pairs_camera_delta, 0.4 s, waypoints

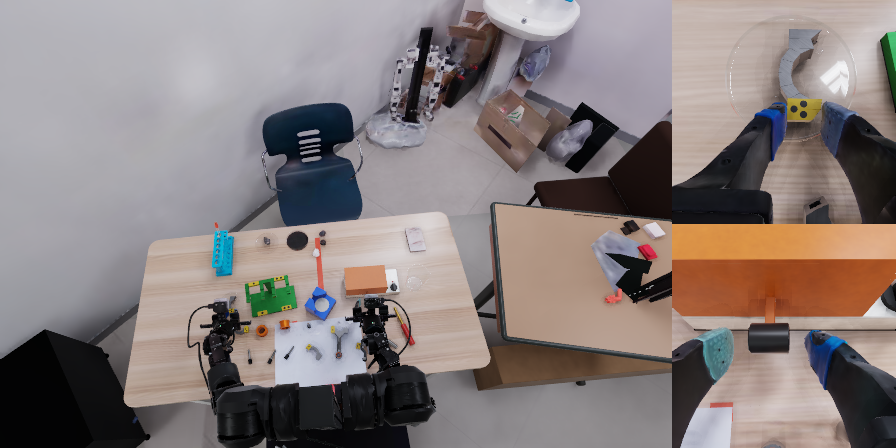R 109 263 1231, -5 -46 88, 100 -7 2, 46. L -366 308 1255, -3 -27 96, 100 -7 1, 21. Camera 1251, -2 -50 -87

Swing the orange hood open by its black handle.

R: position x=+0 y=+0 z=+0 grip=-30 | L: position x=-1 y=+1 z=+1 rotation rx=+0.0 ry=-0.2 rz=-0.2 grip=+18
